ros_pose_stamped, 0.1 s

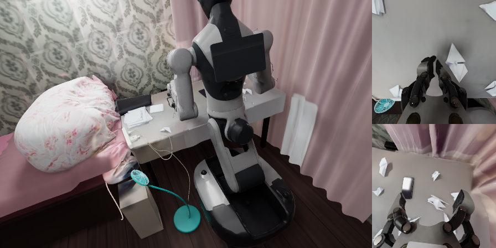R 454 -249 234, 80 10 -59, 14 -99 2, 121. L 313 236 40, 27 -1 -96, -3 -100 0, 0. Camera -968 505 915, 76 -18 -62, -34 -93 -14
right_pose: {position: {x: 0.4537, y: -0.2489, z: 0.2337}, orientation: {x: -0.890, y: -0.065, z: -0.451, w: 0.023}}
right_gripper: {position: 0.1206}
left_pose: {position: {x: 0.3129, y: 0.2359, z: 0.0405}, orientation: {x: 0.990, y: -0.015, z: 0.138, w: 0.003}}
left_gripper: {position: 0.0000}

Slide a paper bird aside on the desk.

left_pose: {position: {x: 0.3134, y: 0.2360, z: 0.0358}, orientation: {x: 0.990, y: -0.016, z: 0.138, w: 0.003}}
